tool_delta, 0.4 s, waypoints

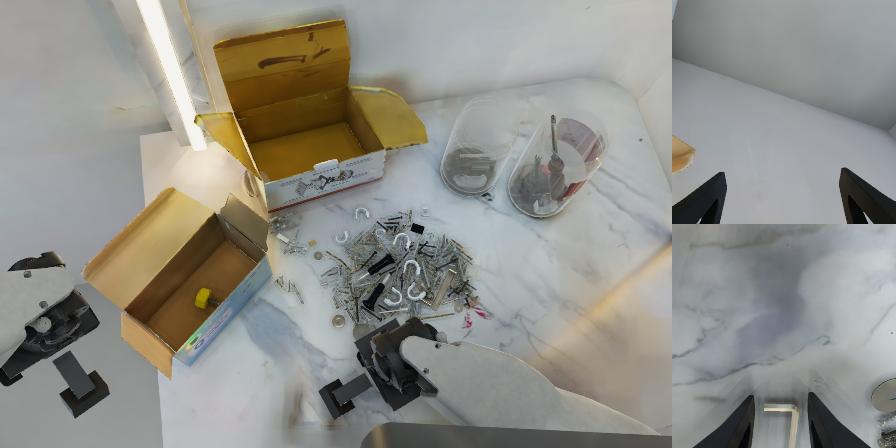R 75 953 141, -3 100 3, -50 -5 86, 33. L -356 771 151, -42 91 0, -70 -32 -64, 69. Camera 966, 0 93 36, 100 0 0

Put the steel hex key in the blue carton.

R498500502500499500491 L500500500500500500501
